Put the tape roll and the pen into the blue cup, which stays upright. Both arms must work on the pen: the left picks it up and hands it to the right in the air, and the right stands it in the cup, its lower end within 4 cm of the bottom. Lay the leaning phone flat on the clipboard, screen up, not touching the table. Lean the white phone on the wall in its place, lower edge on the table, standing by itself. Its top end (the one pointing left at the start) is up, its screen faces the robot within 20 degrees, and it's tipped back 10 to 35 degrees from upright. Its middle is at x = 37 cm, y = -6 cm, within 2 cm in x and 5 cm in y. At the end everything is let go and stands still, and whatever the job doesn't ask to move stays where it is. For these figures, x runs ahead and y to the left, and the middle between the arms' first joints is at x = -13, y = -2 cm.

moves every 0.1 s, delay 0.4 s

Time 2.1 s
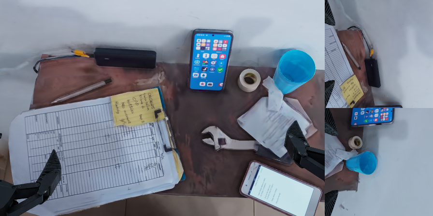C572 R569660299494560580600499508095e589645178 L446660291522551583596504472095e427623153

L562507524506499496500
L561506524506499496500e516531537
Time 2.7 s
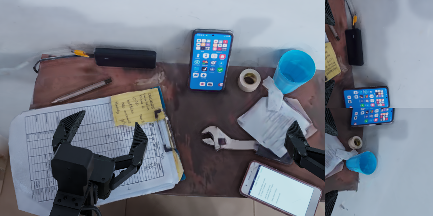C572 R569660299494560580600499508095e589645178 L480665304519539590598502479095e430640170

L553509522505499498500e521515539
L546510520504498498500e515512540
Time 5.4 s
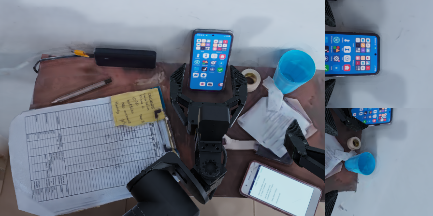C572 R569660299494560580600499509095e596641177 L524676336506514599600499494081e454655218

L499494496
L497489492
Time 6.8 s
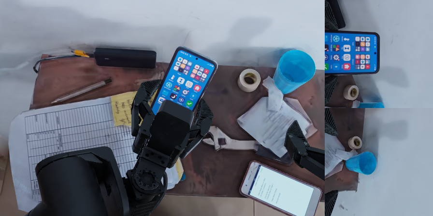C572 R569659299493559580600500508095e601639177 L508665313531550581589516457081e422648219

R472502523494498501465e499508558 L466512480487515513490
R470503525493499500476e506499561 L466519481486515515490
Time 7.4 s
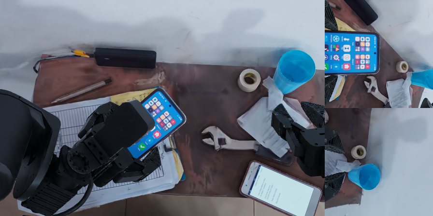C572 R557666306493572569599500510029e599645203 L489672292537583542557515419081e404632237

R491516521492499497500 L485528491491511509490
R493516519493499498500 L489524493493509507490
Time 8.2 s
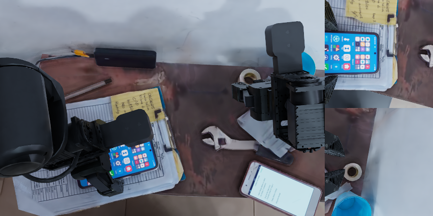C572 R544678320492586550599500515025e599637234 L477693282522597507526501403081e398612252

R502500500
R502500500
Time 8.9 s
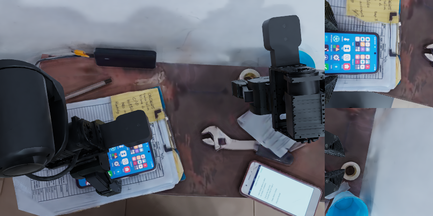C572 R544679321493587549599500515025e600636235 L476694283522597506525501403081e398611252

R500506503
R500511506
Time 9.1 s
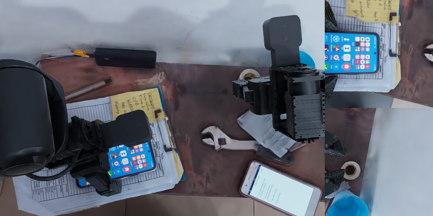C572 R544679321493587549599500515025e600636235 L476694283522597506525501403081e398611252

R498517508500499500500 L500501500
R496519509 L500502500e499490505
R496517508499498501500e499498503 L500504500e498489506
R496514507e500498504 L498505501
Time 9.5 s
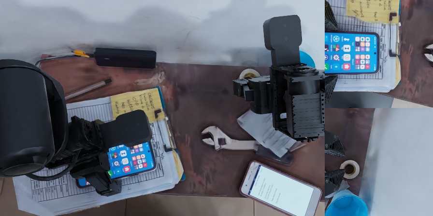C572 R545680322493587549599500514025e600636235 L476694283522597506525501403081e398611252

R500510506 L499504501
R499508504 L500503500
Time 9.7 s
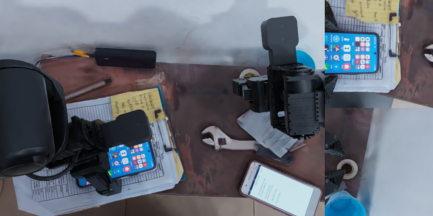C572 R545684324493587549599499515025e599636236 L476694282522597506525501403081e398610253

R498504502500500500476 L500502499500500500515e500494503
R498502501500500500476 L500501499500500500515e499494503
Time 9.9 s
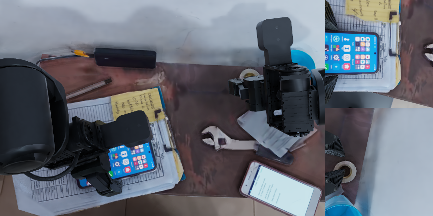C572 R544687325492587549599500516025e599636236 L476695283522597506525501403081e397608254

R498500500500500500484 L499500501500500501514
R499500500500500500490 L499501500500500500508
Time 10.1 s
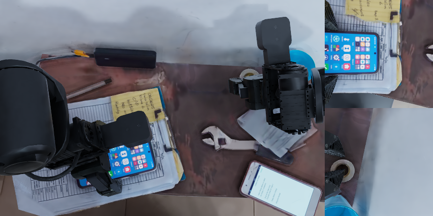C572 R544689327492587549599500516025e599636237 L476695283521597507525501403081e397608254

R498500500500500500490
R498500500500500501490
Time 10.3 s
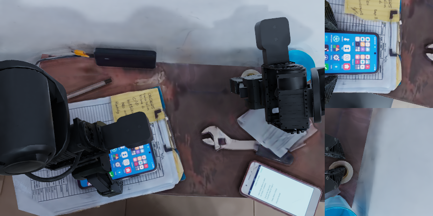C572 R544690327492587549599500516011e599636237 L476696283522597507525501403087e397607254

hold
hold
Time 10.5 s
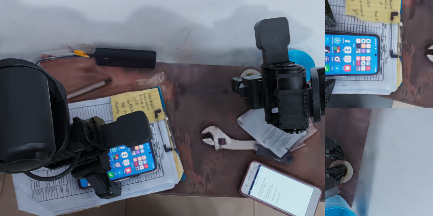C572 R544690327492587549599500516011e599636237 L476696283522597507525501403095e397607254

R499492499 L500493500
R497484498 L500486501
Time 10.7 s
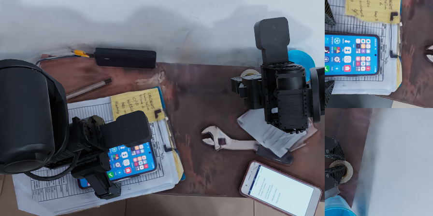C572 R544690327492587549599500516011e598636237 L476696283522597507525501403096e397607254

R495473498 L496481509501498500500
R495465499500501502490 L492479514501497500500
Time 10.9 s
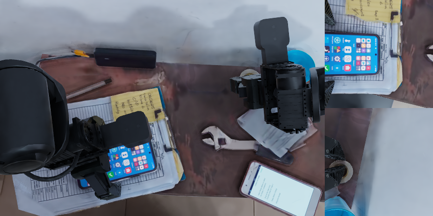C572 R544690327492587549599500516011e598636237 L476696283522597507525501403096e397607254

R496459501500502504490 L486478523502496500460e491476501
R497457502500503505490 L481479528501495499460e490472500
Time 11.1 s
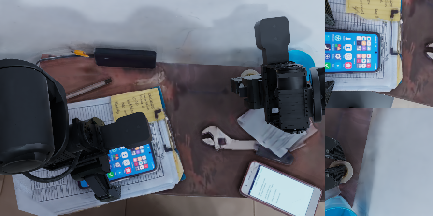C572 R544688326492587548599500516011e598636237 L476694282522597506525500403096e397606254

R502457504500504506490e518479513 L474482536501494499460
R508459505499504506490e526473512 L472484540502493499460
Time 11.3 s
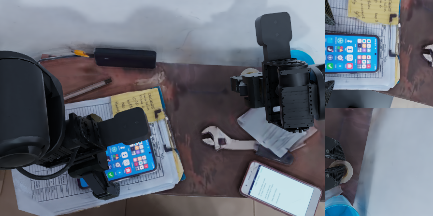C572 R543681325492588547599501515011e598635239 L475690284522597506527500404096e396603255

R521465506499503504490 L472487539501492499460
R526471506499504505490 L473490539501493499469
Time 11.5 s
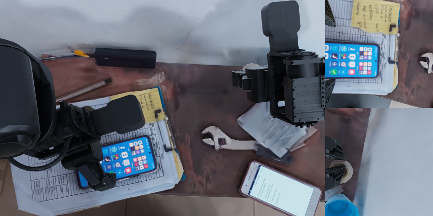C572 R542675325490588547599504514011e599634240 L473686287522597506529500404085e395600255

R534482507499505505490 L475496538501494500481
R540491508499505505490e535473489 L477500536500495500493
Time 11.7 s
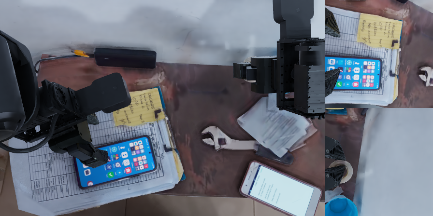C572 R542664325485588546599511510011e603629243 L467682296523597508534500406051e392595254

R538500506498504504490e534473487 L483504530
R539504505499503501490 L486506527
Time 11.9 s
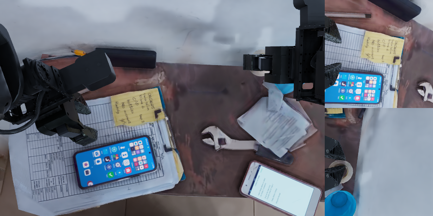C572 R546658326483588545598515508011e608625243 L462680304524597509538500408027e391593253

R525507502 L490508520
R519508502 L492507517
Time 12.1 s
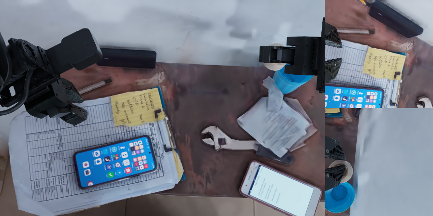C572 R552656327479587545598521505011e613621241 L457680311523597510541500409021e391592254

R509505500 L496504509
R504502500e504495499 L499501504
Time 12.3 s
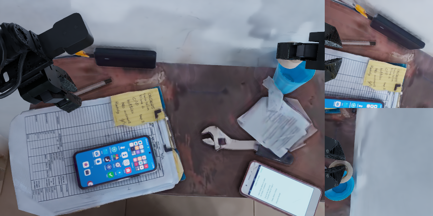C572 R558656328479587545598522504011e617618239 L455681316523597510542500409021e392592254

hold
hold
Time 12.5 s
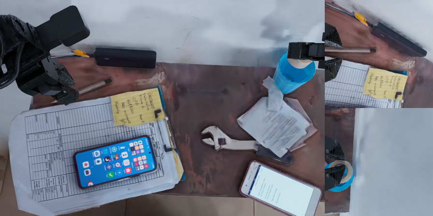C572 R563658328479587545597522503011e619616237 L453683320523597510542500409021e393592255

hold
hold
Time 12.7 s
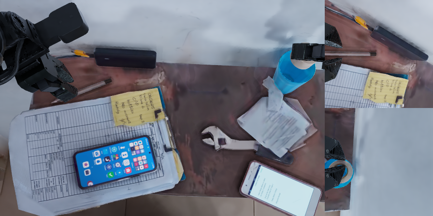C572 R564659328479587545597522503011e620616237 L453683321523597510542500409021e393592256

hold
hold
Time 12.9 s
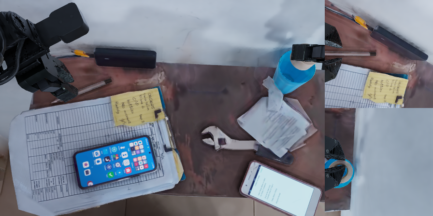C572 R564659328479587545597522502011e620615237 L453683321523597510542500409021e393592256

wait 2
R500505500
R500511500500500499490
R500520498 L502505501
R498525497499500499490 L505511502
R499524497 L506517501
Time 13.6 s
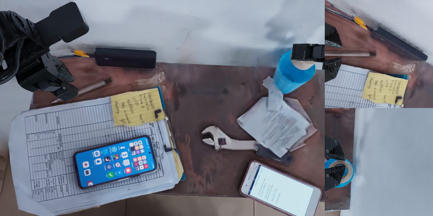C572 R564659328479587545598522503011e621615237 L453683321523597511542500409021e393592256

R498521498 L506519501500501500500
R499518498 L505518500
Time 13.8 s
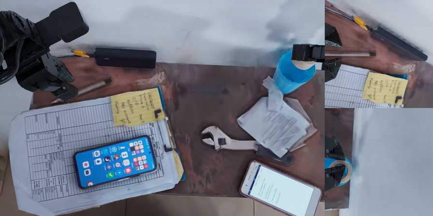C572 R565662329480587546598521503011e620616236 L453684322523597511542500409021e394593257

R498515497 L503516499
R498511497 L502512500
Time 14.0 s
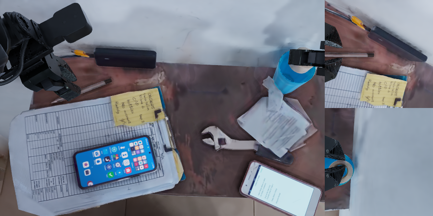C572 R565666329481587546598520503011e620618235 L455687322523597511542500409021e395594257

R499509498 L501509500
R499506499499500500514 L501505499500500500480
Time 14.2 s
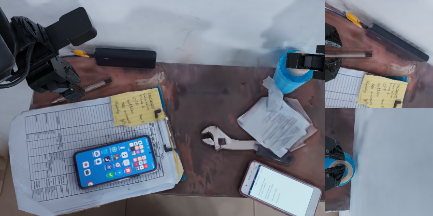C572 R565670329481587545598520503011e619619235 L456690323524597511541500409021e396595258

R499504499499500499505 L500503498500500500480
R499502499 L499503498499500500486
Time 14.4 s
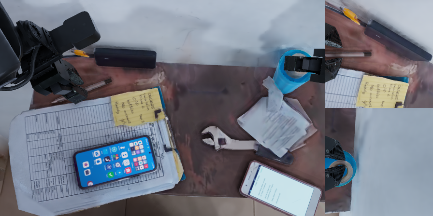C572 R565671329481587545598520503011e619620234 L456692323524597511541500409021e396596258

L498503497499500501492
L498503497499500501492
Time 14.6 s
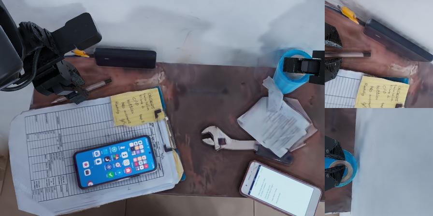C572 R565672329481587545598520503012e619620234 L457693323524596511541500409018e397597259

L498503497499500501492
R500492498 L499497497500500500493
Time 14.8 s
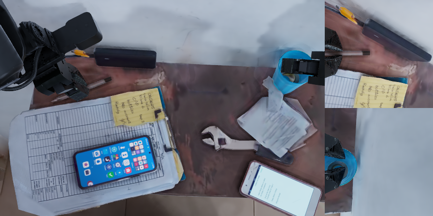C572 R565673328482588545598519502017e618620234 L457693323524596511541500409009e397597259

R501484496 L500490497
R502474496 L507482498502499495492
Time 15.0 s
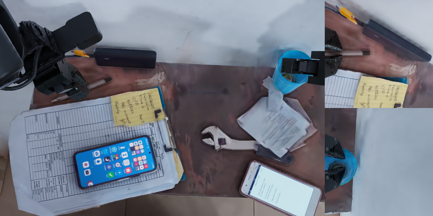C572 R565673328482588545598519502016e618620234 L457693323524596511541500409009e397597259

R502468495502500501500 L514476500505499491492
R495470493504498503524 L520474498507499488492
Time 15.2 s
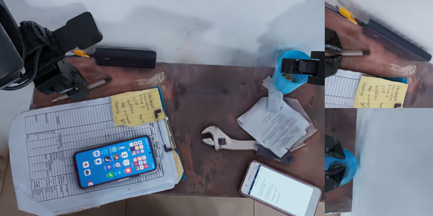C572 R564672328482588544598519502016e619620234 L457693323524596511541500409009e397597259

R489477491505496503524 L527473496508500485492
R479485486505494504519 L534474495510500481492e483506470
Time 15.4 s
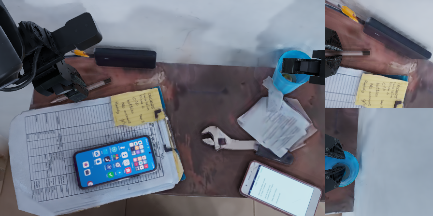C572 R564668326481588543598519503016e620618234 L459689322527596512541500409009e395596257

R474488484506493506508 L538476494511499478492e484508468
R472492484507493506500 L541482490510499477492
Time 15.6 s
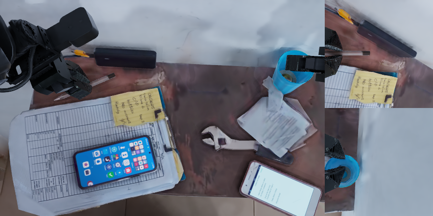C572 R564663325480587545598521504019e621617234 L461685323532593515542501409009e393595255

R472494484506494506500 L541487490510499477492
R469496485506493507500 L543491489510499477492
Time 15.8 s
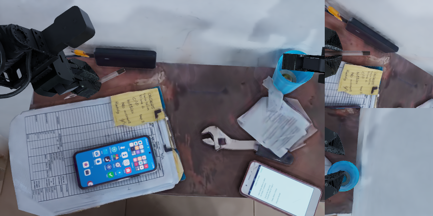C572 R559657323475584548597524509038e622617231 L470677323547585524542502409009e389595248

R468497487506493507500 L543496488510499477493
R467498487506493507500 L544502487510499478492
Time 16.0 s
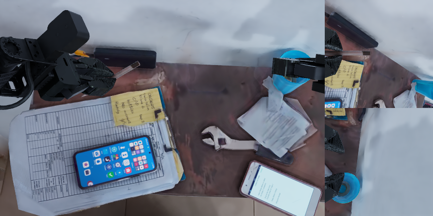C572 R553655320469580552595527516040e622619229 L479672322561573531542502409009e386597243

R466498487506493507500e487521488 L545505488509499478492
R466499487506493507500e485521488 L541505489507500480492e521547496
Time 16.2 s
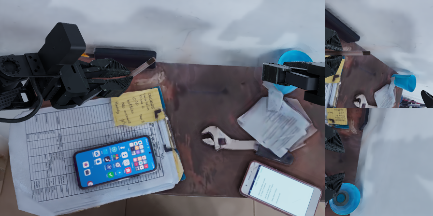C572 R548654318464577553593530520040e622620227 L487669321570562535543503410009e385599240

R466498488506493507500 L535507491507500482492e525547495
R473499489505494505500 L528504495506498485492
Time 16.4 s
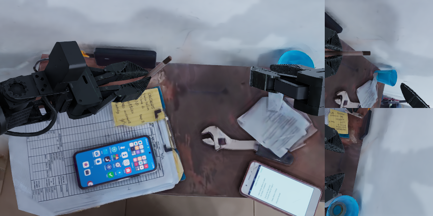C572 R542653316458572555591533527041e621623224 L496666319579545541544503410009e386603239

R478499491504495504500 L523506495504499489492
R488500495501498503500 L512503497502500494492
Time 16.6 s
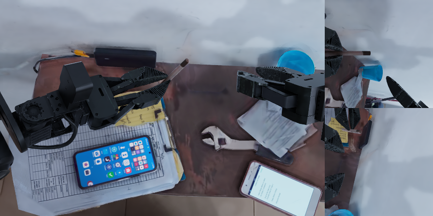C572 R535652315452567556588535533041e618627222 L505666317586529543544503410009e390611238

R495501497 L503504499
hold
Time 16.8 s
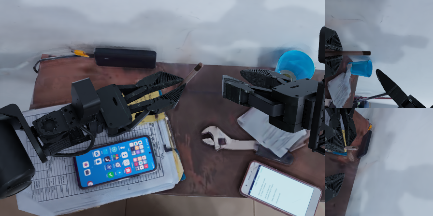C572 R527652312446562557584537540041e615631220 L514666316588513545545502411009e396622238

hold
hold
